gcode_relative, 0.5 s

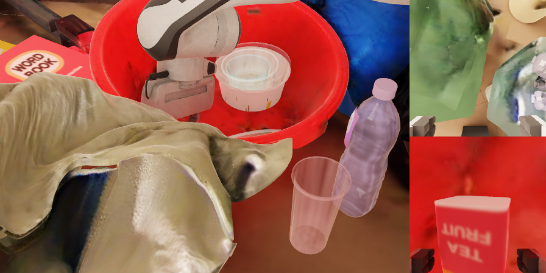R 611 -652 62, -20 41 -89, -7 -91 -41, 76. L 337 454 464, 4 -2 -100, 2 -100 3, 78. Camera 153 -4 781, 38 -63 -68, -85 -53 1

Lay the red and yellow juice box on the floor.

T1 G91 G1 X-0.4 Y1.0 Z-1.7 A0.0 B0.1 C0.3 S67.0
T2 G91 G1 X0.0 Y0.0 Z0.0 A0.0 B0.0 C0.0 S78.0
